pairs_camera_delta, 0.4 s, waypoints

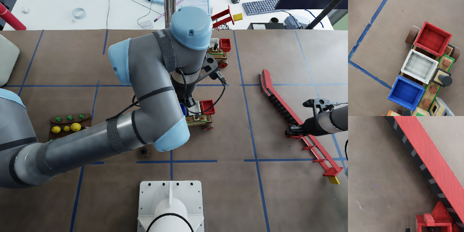R 547 79 680, -1 31 95, 100 6 -1, 25. L 27 -59 552, -1 32 95, 51 82 -27, 1. Camera 699, 1 -32 -95

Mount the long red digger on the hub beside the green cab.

R: position x=+0 y=+4 z=+13 grip=-24 | L: position x=+0 y=+0 z=+0 grip=-1
